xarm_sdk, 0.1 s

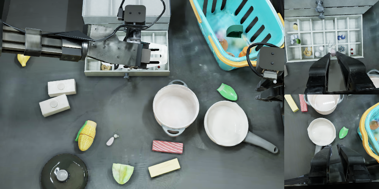R 23 -273 147, 7 45 -89, 99 -16 0, 11. L 148 10 68, 45 -1 -89, 1 -100 2, 11. Camera -254 -2 850, 36 -1 -93, 0 -100 1
right.set_servo_cartesian([23.5, -272.9, 146.5, 179.9, -27.2, 80.9])
right.set_gripper_position(144)
left.set_servo_cartesian([147.7, 10.1, 67.7, 178.7, -26.7, 1.0])
left.set_gripper_position(140)

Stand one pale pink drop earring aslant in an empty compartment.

right.set_servo_cartesian([23.5, -273.0, 146.4, 179.9, -27.1, 80.9])
right.set_gripper_position(139)
left.set_servo_cartesian([147.7, 14.2, 57.6, 180.5, -27.3, 0.2])
left.set_gripper_position(0)
